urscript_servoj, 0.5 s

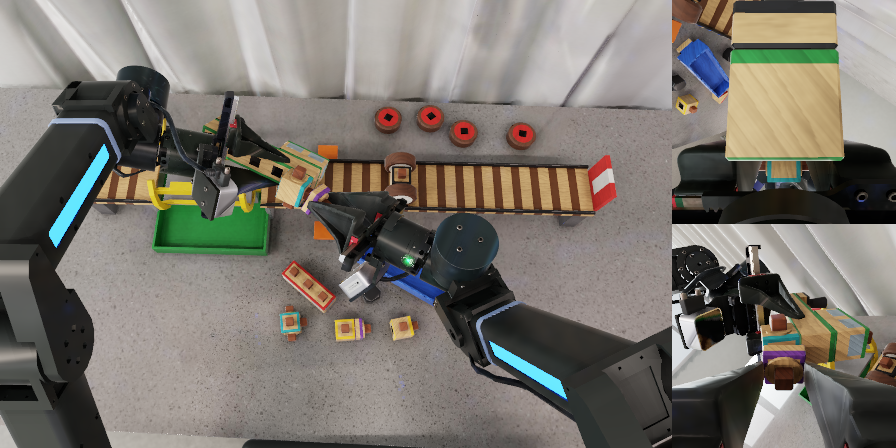R joints 23 107 39 61 -36 -143, 378 23 275, 51 86 -11, 61 -44 -65, 30. L joints -1 130 103 -65 68 149, 430 81 264, -3 -93 -37, 54 -33 78, 31. Camera 150 3 845, 33 1 -94, -1 -100 -1
servoj([0.4015, 1.8698, 0.6891, 1.0629, -0.6278, -2.4952]) # right
rq_move(163) # right
servoj([-0.0214, 2.2642, 1.8035, -1.1346, 1.1818, 2.6028]) # left
rq_move(160) # left

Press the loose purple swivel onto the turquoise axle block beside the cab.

servoj([0.3220, 1.9306, 0.8647, 0.8631, -0.9313, -2.6280]) # right
rq_move(255) # right
servoj([-0.0298, 2.2621, 1.8080, -1.1385, 1.1767, 2.6002]) # left
rq_move(255) # left
